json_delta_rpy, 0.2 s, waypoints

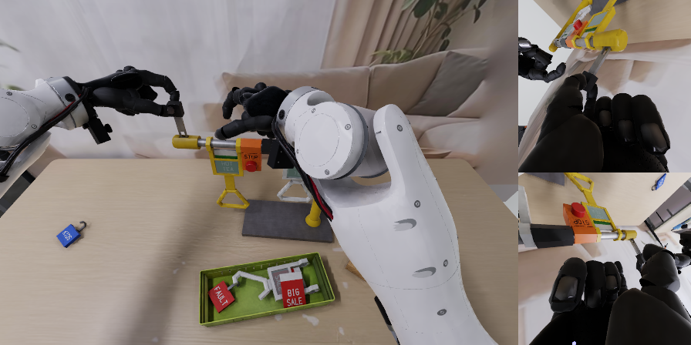R 534 51 361, 8 86 -50, -100 9 0, 44, tips -23 -122 204, -1 -180 209, -4 -123 119, -5 -129 104, 21 -117 96. L 585 161 381, -10 -95 -29, 100 -10 -2, 10, tips -7 147 200, 9 159 186, -4 127 108, 4 136 94, 15 128 80. Camera 162 -9 622, 70 1 -72, 0 -100 -1

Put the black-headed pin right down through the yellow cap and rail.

{"right": {"position": {"x": 0.0, "y": -0.1, "z": 0.0}, "rotation": {"roll": -0.3, "pitch": -0.2, "yaw": 0.2}, "grip": 0.53, "thumb": {"thumb_x": 0.7, "thumb_y": -0.2, "thumb_z": -0.1}, "index": {"index_x": 0.4, "index_y": 0.5, "index_z": -0.2}, "little": {"little_x": 0.1, "little_y": 0.0, "little_z": 0.1}}, "left": {"position": {"x": 0.0, "y": 0.0, "z": -8.0}, "rotation": {"roll": 0.3, "pitch": 0.7, "yaw": -0.6}, "grip": 0.00, "thumb": {"thumb_x": -1.1, "thumb_y": 0.2, "thumb_z": 0.1}, "index": {"index_x": -0.2, "index_y": 0.6, "index_z": 0.4}}}
